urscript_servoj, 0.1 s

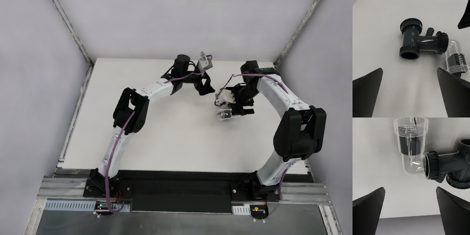R joints 6 102 83 -63 -10 -92, 359 -268 118, 12 18 -98, 98 16 15, 80. L joints -33 141 114 8 43 10, 485 -139 130, 20 -95 -23, -97 -22 5, 87. Camera -120 20 846, 49 1 -87, 2 -100 0
servoj([0.1110, 1.7727, 1.4484, -1.1039, -0.1770, -1.6072]) # right
rq_move(25) # right
servoj([-0.5717, 2.4606, 1.9830, 0.1462, 0.7574, 0.1780]) # left
rq_move(5) # left

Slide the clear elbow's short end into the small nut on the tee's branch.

servoj([0.1101, 1.7608, 1.4522, -1.1005, -0.1738, -1.6095]) # right
rq_move(24) # right
servoj([-0.5733, 2.4575, 1.9826, 0.1531, 0.7544, 0.1777]) # left
rq_move(3) # left
